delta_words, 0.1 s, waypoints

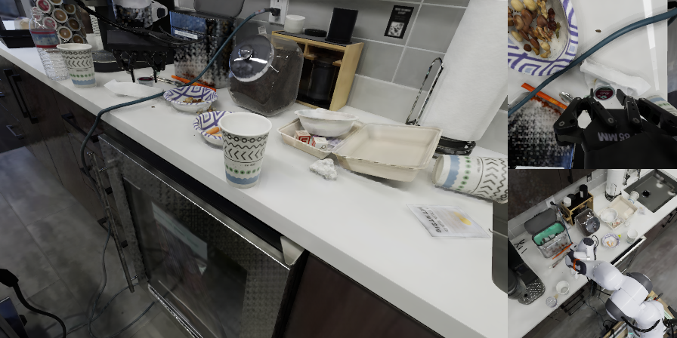R -311 251 812, -10 95 31, -96 -1 -27, 58. Camera 299, 5 56 82, 100 -9 0

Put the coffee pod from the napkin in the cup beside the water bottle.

R right 3 down 2 away 1 tipaway 1 ccw 1 close 41
